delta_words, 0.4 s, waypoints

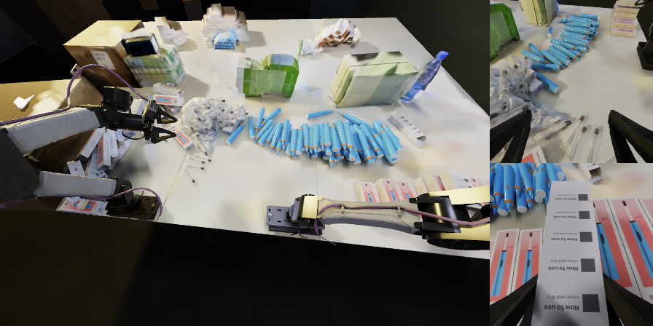R 628 503 132, 15 62 77, 98 2 -21, 49. L -292 441 441, 91 38 15, 17 -2 -99, 73. Camera 656, -4 85 53, 100 5 0

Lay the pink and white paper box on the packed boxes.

R right 2 down 6 away 3 tipnear 1 ccw 1 close 2 L tipaway 0 open 1
